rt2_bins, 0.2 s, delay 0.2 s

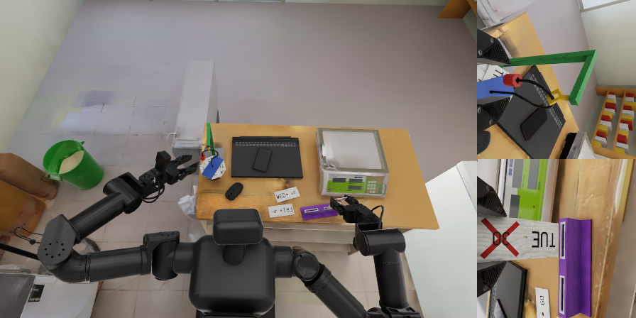R 297 -449 162, 70 12 -71, -18 98 0, 55. L 419 204 238, 68 -57 -47, -64 -77 0, 41. Camera -115 -23 1255, 48 2 -88, 4 -100 0

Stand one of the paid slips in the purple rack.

0 129 127 125 128 128 128 147 128 128 128 128 128 128 155
